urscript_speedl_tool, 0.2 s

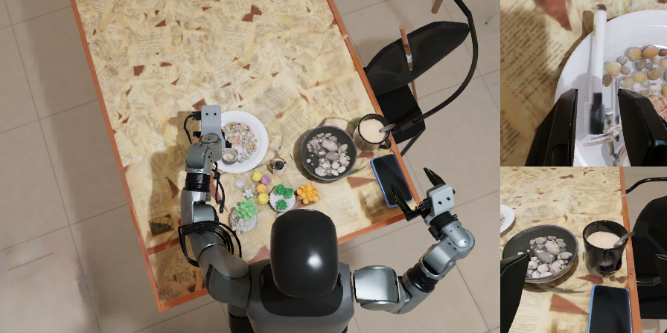R 367 1102 264, -43 27 86, 90 4 43, 82. L -95 1250 429, 0 84 54, 100 -1 0, 26. Camera 1311, 0 97 26, 100 0 0

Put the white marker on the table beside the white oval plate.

speedl(in_tool([0.000, 0.000, 0.000, 0.00, 0.00, 0.00]), a=5) # right
rq_move(0) # right
speedl(in_tool([0.002, 0.001, 0.006, 0.00, 0.00, 0.02]), a=5) # left
rq_move(178) # left
